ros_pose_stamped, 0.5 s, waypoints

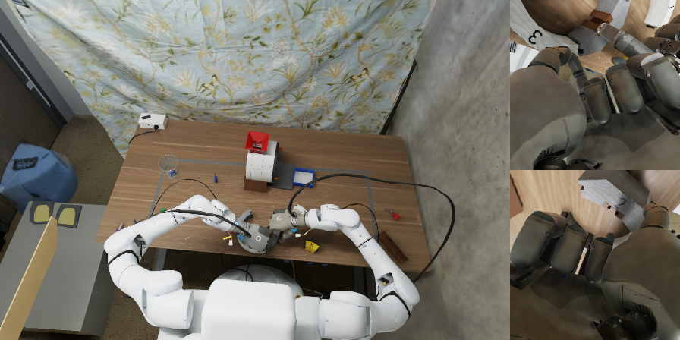R 368 -67 79, 2 3 -100, -38 -92 -4, 54, tips -43 -141 236, -39 -208 236, -9 -152 134, 12 -153 130, 32 -157 124. L 325 6 82, 37 -8 -93, -18 -98 1, 0, tips -45 165 220, -47 171 223, -23 155 128, -2 156 126, 18 164 119. Camera -106 5 1329, 54 2 -84, 6 -100 1
right_pose: {position: {x: 0.3684, y: -0.0665, z: 0.0792}, orientation: {x: -0.981, y: 0.195, z: -0.006, w: 0.018}}
right_gripper: {position: 0.0543}
right_thumb: {thumb_x: -0.0431, thumb_y: -0.1409, thumb_z: 0.2356}
right_index: {index_x: -0.0387, index_y: -0.2076, index_z: 0.2364}
right_middle: {middle_x: -0.0094, middle_y: -0.1517, middle_z: 0.1339}
right_ring: {ring_x: 0.0119, ring_y: -0.1533, ring_z: 0.1296}
right_little: {little_x: 0.0319, little_y: -0.1566, little_z: 0.1237}
left_pose: {position: {x: 0.3254, y: 0.0062, z: 0.0818}, orientation: {x: 0.977, y: -0.086, z: 0.192, w: 0.023}}
left_gripper: {position: 0.0000}
left_thumb: {thumb_x: -0.0447, thumb_y: 0.1648, thumb_z: 0.2204}
left_index: {index_x: -0.0473, index_y: 0.1715, index_z: 0.2225}
left_middle: {middle_x: -0.0230, middle_y: 0.1553, middle_z: 0.1275}
left_ring: {ring_x: -0.0020, ring_y: 0.1562, ring_z: 0.1259}
left_little: {little_x: 0.0184, little_y: 0.1642, little_z: 0.1195}

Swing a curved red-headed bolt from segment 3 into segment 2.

right_pose: {position: {x: 0.3701, y: -0.0636, z: 0.0415}, orientation: {x: -0.983, y: 0.182, z: -0.003, w: 0.018}}
right_gripper: {position: 0.0574}
right_thumb: {thumb_x: -0.0430, thumb_y: -0.1411, thumb_z: 0.2356}
right_index: {index_x: -0.0386, index_y: -0.2074, index_z: 0.2364}
left_pose: {position: {x: 0.3172, y: 0.0051, z: 0.0496}, orientation: {x: 0.978, y: -0.087, z: 0.188, w: 0.018}}
left_middle: {middle_x: -0.0230, middle_y: 0.1553, middle_z: 0.1276}
